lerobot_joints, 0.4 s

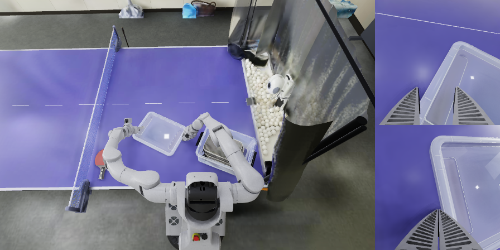R joints 41 25 169 -49 82 38 21, 519 101 21, 1 38 -92, 61 73 31, 0. L joints -12 66 95 -59 -97 25 -14, 626 484 33, 55 -16 -82, 1 -98 20, 71. Camera -145 45 1517, 47 1 -88, 0 -100 -2
{"right_j1.pos": 41.3, "right_j2.pos": 24.9, "right_j3.pos": 169.1, "right_j4.pos": -49.4, "right_j5.pos": 82.4, "right_j6.pos": 37.8, "right_j7.pos": 21.1, "right_grip.pos": 0, "left_j1.pos": -11.7, "left_j2.pos": 66.3, "left_j3.pos": 94.9, "left_j4.pos": -59.1, "left_j5.pos": -96.5, "left_j6.pos": 25.0, "left_j7.pos": -13.7, "left_grip.pos": 60}

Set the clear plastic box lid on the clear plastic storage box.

{"right_j1.pos": 40.3, "right_j2.pos": 25.3, "right_j3.pos": 170.2, "right_j4.pos": -46.7, "right_j5.pos": 83.4, "right_j6.pos": 36.5, "right_j7.pos": 23.6, "right_grip.pos": 0, "left_j1.pos": -11.5, "left_j2.pos": 66.9, "left_j3.pos": 94.7, "left_j4.pos": -61.5, "left_j5.pos": -97.7, "left_j6.pos": 25.0, "left_j7.pos": -12.4, "left_grip.pos": 60}
